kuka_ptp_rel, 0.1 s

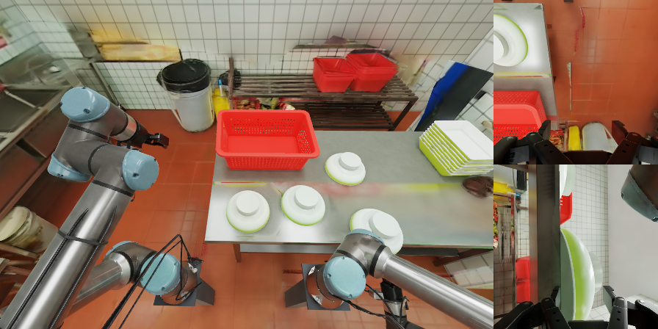R joints -46 -28 122 -61 -52 -112, 120 -599 14, 90 1 43, -43 0 90, 64. L joints 73 -126 111 -102 -82 -15, 374 365 430, 47 1 -88, -1 100 1, 88. Camera -112 10 932, 63 2 -78, 2 -100 -1

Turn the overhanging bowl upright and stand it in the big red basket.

R: GRIP(64.6)
